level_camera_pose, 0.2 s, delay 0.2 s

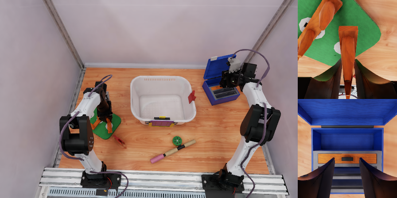R 448 852 620, -19 66 73, 97 -1 26, 44. L -243 905 398, 3 100 6, 98 -4 20, 22. Camera 970, -1 86 51, 100 1 0
R612713405481566573597499526044 L439726349503600506598496520022

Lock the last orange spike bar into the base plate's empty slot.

R613715404481567572597500525044 L438728347501600500597499523000
